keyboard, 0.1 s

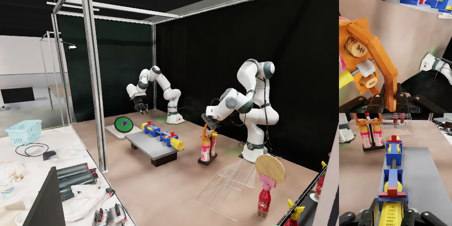R -224 484 1655, 49 61 -62, -79 0 -62, 41. L 286 453 1285, -15 62 77, -58 -69 44, 17. Camera 755, 0 28 96, 100 0 0

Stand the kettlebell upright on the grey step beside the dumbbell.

L> x17
